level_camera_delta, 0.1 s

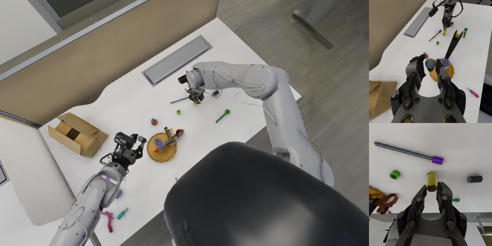R 67 939 439, -1 100 1, 84 0 55, 25. L -189 750 161, 38 44 82, 89 7 -45, 24. Camera 1007, 0 95 30, 100 0 0

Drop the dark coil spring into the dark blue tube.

R500500500500500500482 L528487503497497498482
